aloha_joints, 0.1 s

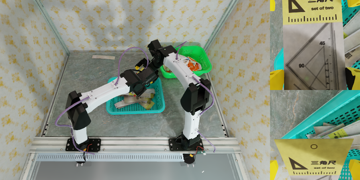R joints 25 116 114 -70 -23 65, 382 -55 182, 9 47 -88, -57 -70 -43, 93. L joints -52 108 102 -64 -30 -5, 308 0 188, 57 5 -82, -57 -69 -44, 73. Camera -112 3 855, 50 -1 -87, 0 -100 0
[-0.908, 1.889, 1.773, -1.115, -0.521, -0.091, 0.79, 0.431, 2.024, 1.981, -1.219, -0.396, 1.131, 1.00]

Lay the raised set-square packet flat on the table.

[-0.908, 1.889, 1.773, -1.114, -0.521, -0.091, 0.73, 0.431, 2.023, 1.981, -1.218, -0.394, 1.136, 1.00]
